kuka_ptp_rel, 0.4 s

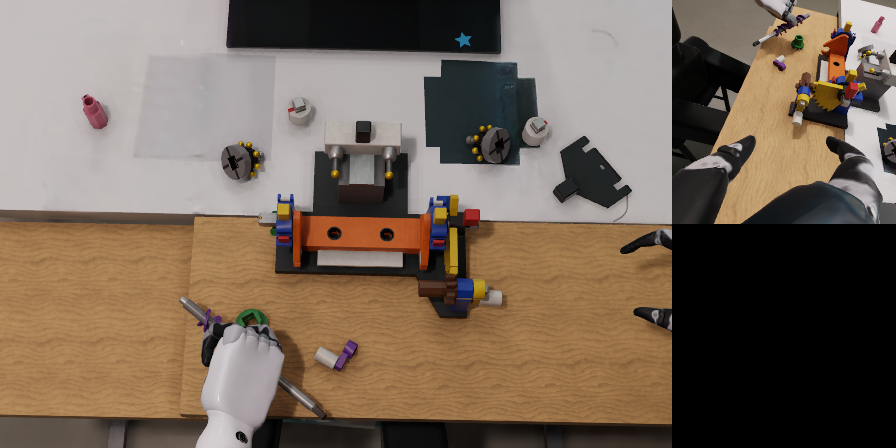R joints -31 -59 21 17 17 -25 39, 426 -295 184, -14 82 -55, 96 26 15, 57, tips 11 85 165, 13 159 178, -5 101 117, -19 108 113, -38 117 111. L joints -7 16 -43 -36 126 -1 -57, 353 132 60, 52 44 -73, 78 -60 20, 16, tips 11 106 157, 12 150 160, 26 112 111, 34 109 111, 57 108 108. Camera 119 -9 1117, 35 3 -94, 10 -100 0

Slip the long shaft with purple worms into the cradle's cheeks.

R: GRIP(64.0)
L: PTP_REL {A1 -12.47, A2 12.89, A3 -4.80, A4 -2.24, A5 -14.94, A6 -13.98, A7 6.70}
L: GRIP(0.0)
